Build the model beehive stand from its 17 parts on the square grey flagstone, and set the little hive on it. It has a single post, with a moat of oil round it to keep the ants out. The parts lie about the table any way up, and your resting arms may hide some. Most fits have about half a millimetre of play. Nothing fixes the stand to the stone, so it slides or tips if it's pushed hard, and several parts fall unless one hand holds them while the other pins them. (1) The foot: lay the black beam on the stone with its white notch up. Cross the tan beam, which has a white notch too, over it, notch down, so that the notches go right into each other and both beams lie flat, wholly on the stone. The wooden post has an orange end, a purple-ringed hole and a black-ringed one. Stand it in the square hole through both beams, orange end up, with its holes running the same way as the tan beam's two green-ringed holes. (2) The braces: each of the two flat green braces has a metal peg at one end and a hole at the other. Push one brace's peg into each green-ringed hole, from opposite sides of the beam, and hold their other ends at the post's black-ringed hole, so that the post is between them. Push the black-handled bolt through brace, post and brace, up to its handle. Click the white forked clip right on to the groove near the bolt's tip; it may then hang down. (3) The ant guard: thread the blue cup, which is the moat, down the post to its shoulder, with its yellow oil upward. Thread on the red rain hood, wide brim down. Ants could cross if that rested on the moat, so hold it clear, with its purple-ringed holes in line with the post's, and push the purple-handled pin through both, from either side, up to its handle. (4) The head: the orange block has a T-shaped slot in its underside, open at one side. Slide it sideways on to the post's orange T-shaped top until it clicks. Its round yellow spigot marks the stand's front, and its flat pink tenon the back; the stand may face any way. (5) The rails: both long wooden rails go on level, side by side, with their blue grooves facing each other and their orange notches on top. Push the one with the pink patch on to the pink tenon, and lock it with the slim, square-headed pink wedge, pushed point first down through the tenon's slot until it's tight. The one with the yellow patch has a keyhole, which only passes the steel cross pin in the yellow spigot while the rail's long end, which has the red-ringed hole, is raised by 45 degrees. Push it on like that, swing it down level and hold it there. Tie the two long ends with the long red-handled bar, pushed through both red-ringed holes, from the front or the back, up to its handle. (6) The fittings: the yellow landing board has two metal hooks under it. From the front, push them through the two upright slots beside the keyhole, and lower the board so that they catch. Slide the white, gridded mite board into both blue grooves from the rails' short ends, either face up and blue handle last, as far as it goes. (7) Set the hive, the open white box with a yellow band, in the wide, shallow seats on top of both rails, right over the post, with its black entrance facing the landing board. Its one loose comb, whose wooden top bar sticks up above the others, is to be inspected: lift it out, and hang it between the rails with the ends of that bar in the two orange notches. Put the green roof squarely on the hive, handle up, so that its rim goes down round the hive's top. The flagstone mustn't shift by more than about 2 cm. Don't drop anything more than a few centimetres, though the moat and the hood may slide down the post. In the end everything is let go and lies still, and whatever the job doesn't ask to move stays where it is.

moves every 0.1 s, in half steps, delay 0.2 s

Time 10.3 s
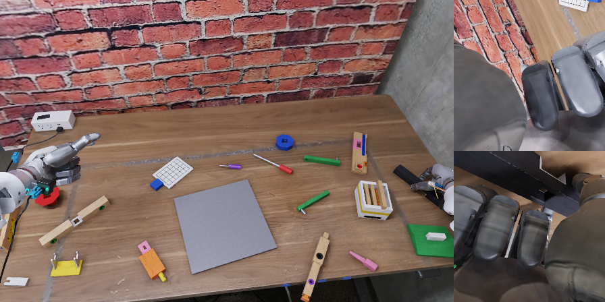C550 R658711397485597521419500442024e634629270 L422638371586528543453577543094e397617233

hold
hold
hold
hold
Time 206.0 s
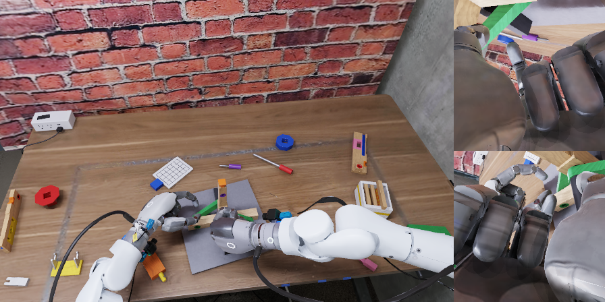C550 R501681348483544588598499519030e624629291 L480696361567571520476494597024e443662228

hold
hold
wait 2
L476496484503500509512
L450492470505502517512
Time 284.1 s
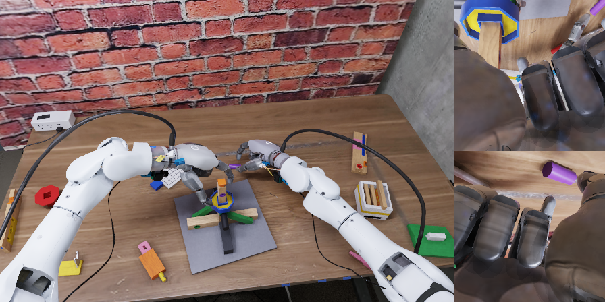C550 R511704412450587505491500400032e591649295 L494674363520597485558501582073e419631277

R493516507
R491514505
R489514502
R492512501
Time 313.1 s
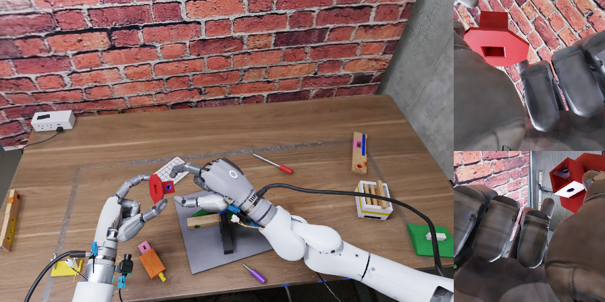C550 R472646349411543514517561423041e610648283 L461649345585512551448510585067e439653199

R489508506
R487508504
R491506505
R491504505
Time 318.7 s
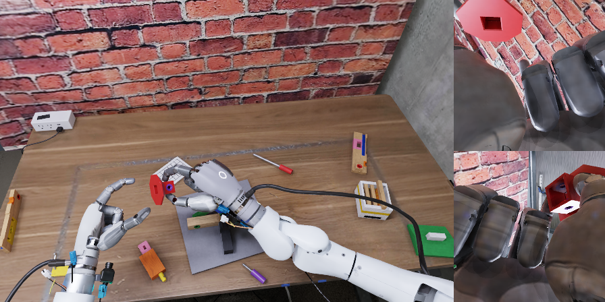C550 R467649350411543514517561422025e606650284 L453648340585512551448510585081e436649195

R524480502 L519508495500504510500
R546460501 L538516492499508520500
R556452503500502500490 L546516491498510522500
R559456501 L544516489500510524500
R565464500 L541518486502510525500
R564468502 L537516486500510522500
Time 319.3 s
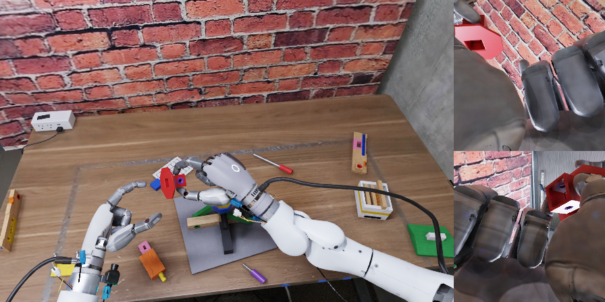C550 R475643350411543514517560422025e613646283 L459652338585524547451504587081e435648194

R567476501 L537516486500510522460
R571484501504498501490 L539518486502512525460
R570492503 L536518488500512524474
R542498503 L541518484501514529494
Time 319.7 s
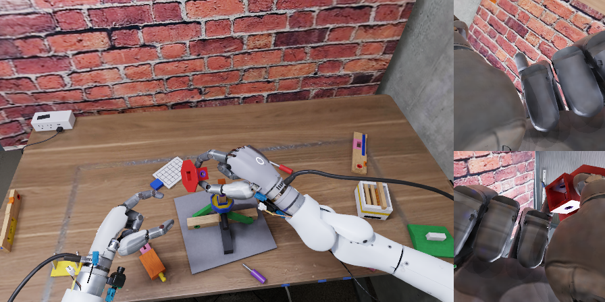C550 R488637351410542513517560422025e622639280 L466656336583539541458495590050e432646194

R514502502 L548522481503516533500
L552528480502516535500
L552528480502516535500
L552528478502518535500
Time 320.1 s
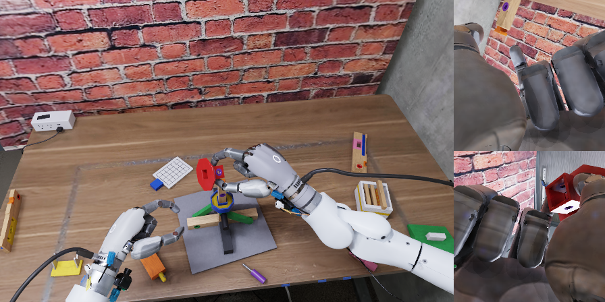C550 R495636352411542514517561423025e627634279 L474661333576556534468486594034e428644195

L552528478502518535500
L552526480502518535500
L552526480502518535500
L552526480503518533500
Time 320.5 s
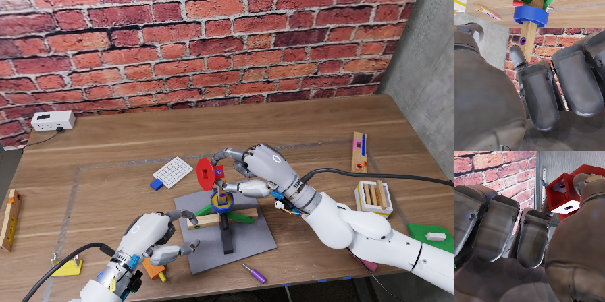C550 R495636351410542514517561423025e627634279 L484668329562574526484479596034e424642197

L554526480503518533500
L554526482504518535500
L554526482504520535500
L554526480505520533500
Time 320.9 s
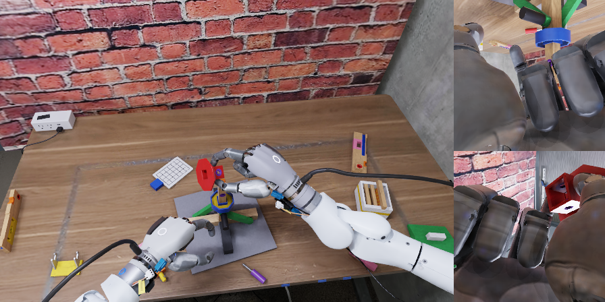C550 R495636351410542514517561423025e627634279 L492676325544587521502476597034e420641200

L554526480505518533500
L554526480505518533500
L556526481505518533500
L555526483505518533500
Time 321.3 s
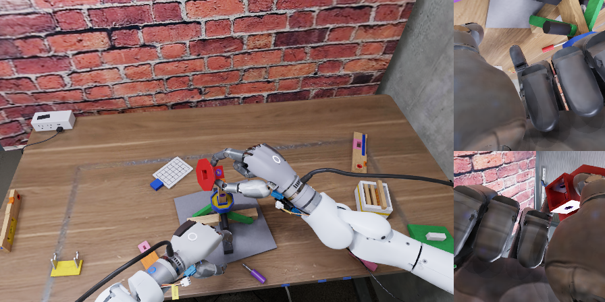C550 R495636351411543514517561423025e627634279 L501683322522596519520476595034e419642207

L558526481505520531500
L557526483505520531500
L557528483505520531500
L559526483505518531500
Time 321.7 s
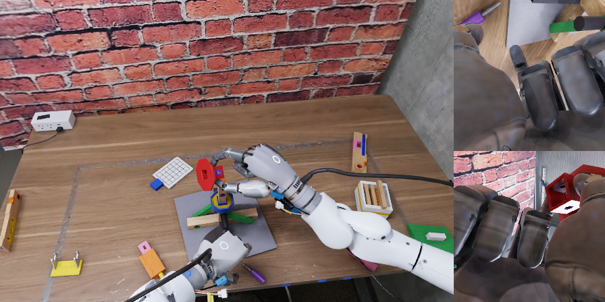C550 R495636351411543514517561423025e627634279 L509691318499598520537482591034e421647214

L557530483505518531500
L543516487501512518500
L536514490502512514500
L532518493503510519500
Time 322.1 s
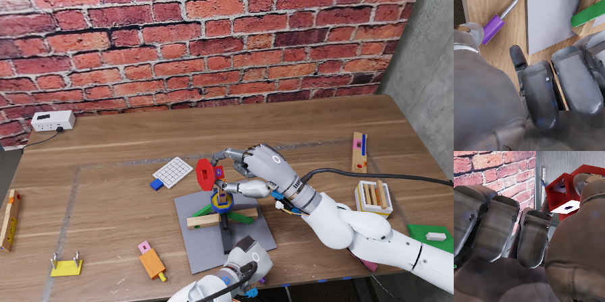C550 R495636351411543514517561423025e627634279 L518697315479595524550489586034e428654222

L534522487503510519500
L530512491502508512500
L521512493500508510500
L519510497501506508500
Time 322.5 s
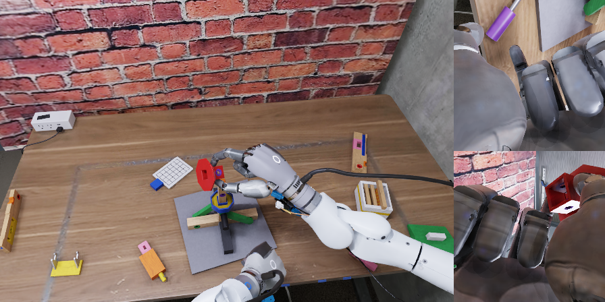C550 R495636351411543514517561423025e627634279 L523701314469591528556494583034e434658227

L517510497501504508500
L517508495501504508500
L517508495501506506500
L517508495501506506500
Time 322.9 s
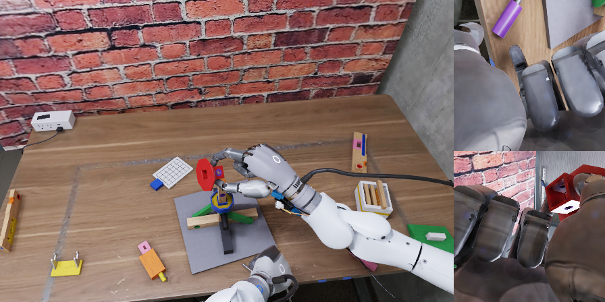C550 R495636351411543514517561423025e627634279 L525703313463588529559498581034e437659229

L513508496501504506500
L511502498
L506500499
L504498499
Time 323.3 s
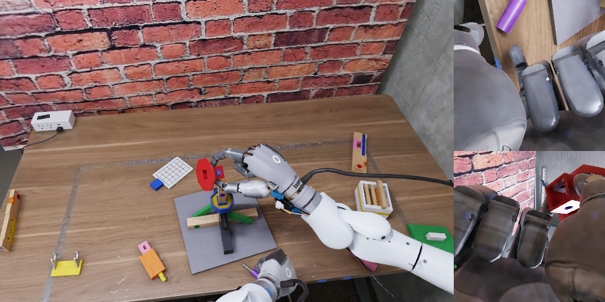C550 R495636351411543514517561423025e627634279 L527705312460587530561500579034e440660231

L504498499
L504498499
L504498499
L504498499
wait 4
L498510514
L496518524500498502500
L493520529
L494510523
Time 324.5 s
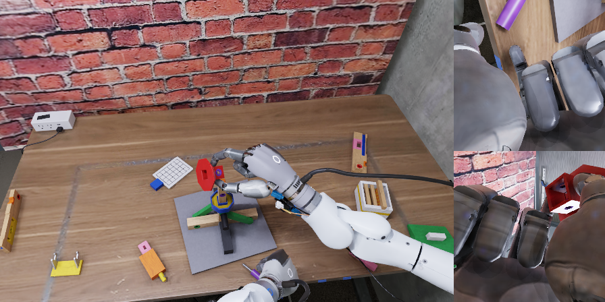C550 R495636351411543514517561423025e627634279 L528706313460587530561500579034e440661231

L491510517
L492512513
L490516511
L491514509
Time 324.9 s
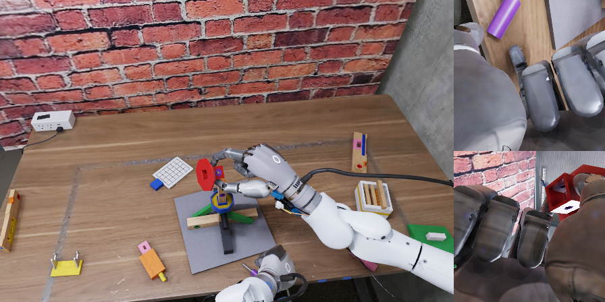C550 R495636351411543514517561423025e627634279 L527708317460586530561500579034e441661233

L489512508500498500491
L489512508502498500491
L489514508
L491512503500500502477
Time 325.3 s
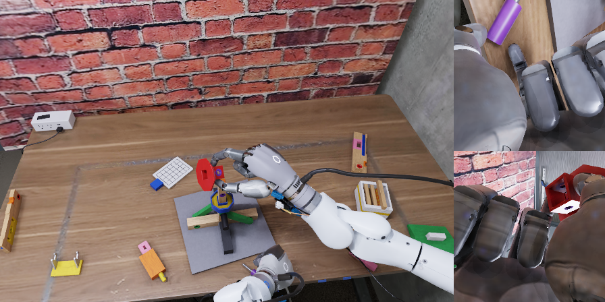C550 R495636351411543514517561423025e627634279 L526711318460586531561500580027e440661233

L494506501498500502476
L496502501500500500489
L496502501500500500489
L494502501500498500489
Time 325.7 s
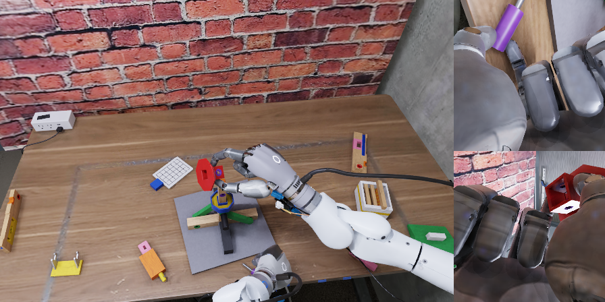C550 R495636351411543514517561423025e627634279 L526712318459586531561500579014e440661233

L494502501
L496502501
L496502501
L496502501
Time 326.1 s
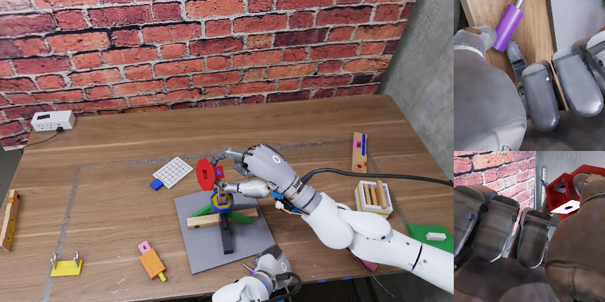C550 R495636351411543514517561423025e627634279 L526712319460586531560500580014e440661233

L496502501
L496502501
L496502501
L496502501
L496502501
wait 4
R501498506509498491490 L490474498494500497490
R502496511517494482490 L478446498491498494490
R504490515517496482490 L478436509495496493490
R503490517522496479490 L463444514488492486490
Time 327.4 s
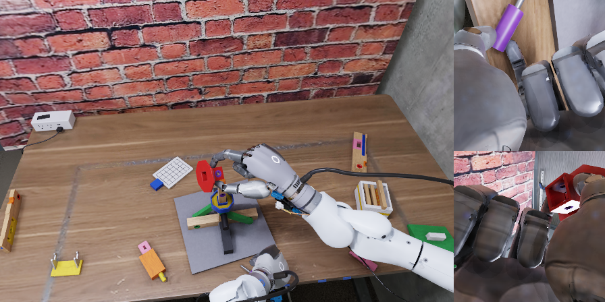C550 R495637351412546514521563425025e628633280 L524710317460588526560503580014e439660234

R500494514526494476490 L446458507477490480490
R500488512528492474490 L432460519477486482490
R502490512528492474490 L440462523477484482490
R502488511528494474490 L448466522475484482490
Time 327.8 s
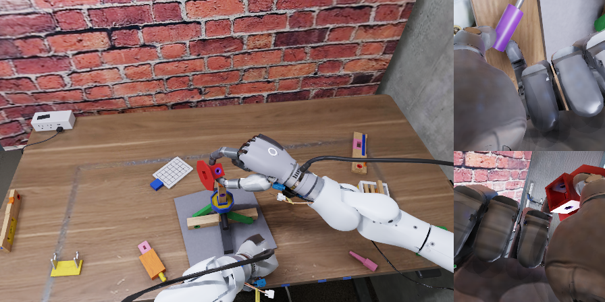C550 R495637353420557519535569436025e629628284 L516702317469594511556508582014e433657236

R501488508528494474490 L448470522475484482490
R501488506528492474490 L449472524475484482490
R499490504528492474490 L451472525472484483490e467476527
R499490504529492472490 L453474525472482483490e467472531
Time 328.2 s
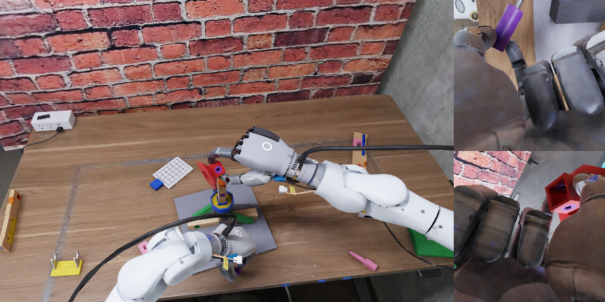C550 R496637355431567527551572452025e630623288 L507696318483598489550518585014e427654239

R498490500529492472490 L455472525474482486490
R500490500528492474490 L458474522472484485490
R500492500528492474490 L462472522470484485490
R500494502528492474490 L463472526472482487490e468466537
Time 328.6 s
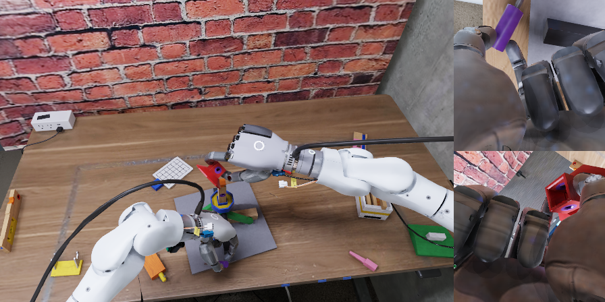C550 R496637355444573538567567469025e630618291 L499691321497594467543531585014e422649244

R498496500528492474490 L469470527472482487490e463458539
R498498500527492474490 L463474526471482489490
R496498497527492474490 L468476525469482489490
R496498499528492474490 L471472528469482489490e480468537
